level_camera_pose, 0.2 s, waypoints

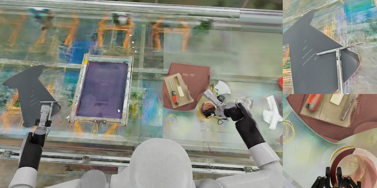R 427 1137 417, -26 91 34, 80 0 59, 14. L -613 1170 367, -34 69 63, 90 43 2, 31. Camera 1254, 1 90 43, 100 -1 0
R607784354474591534580500559014 L347793342466569563590543502031

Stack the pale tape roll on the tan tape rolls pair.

R607785354475591534580500560000
